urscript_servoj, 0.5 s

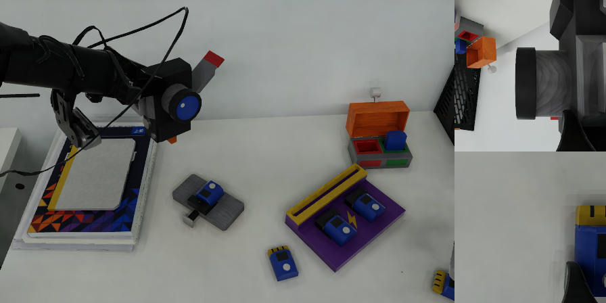R joints -14 90 -30 30 30 -101, 233 -301 19, 16 21 -97, 87 -49 4, 33. L joints 0 102 -86 -58 52 -103, 467 158 237, 51 -65 -57, 76 64 -6, 38. Camera 6 29 581, 67 3 -74, 0 -100 -4
servoj([-0.2388, 1.5736, -0.5226, 0.5289, 0.5322, -1.7644]) # right
rq_move(170) # right
servoj([0.0068, 1.7885, -1.4960, -1.0072, 0.9145, -1.8034]) # left
rq_move(158) # left

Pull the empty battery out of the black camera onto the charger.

servoj([-0.2374, 1.5792, -0.5043, 0.5479, 0.5499, -1.7930]) # right
rq_move(200) # right
rq_move(198) # left
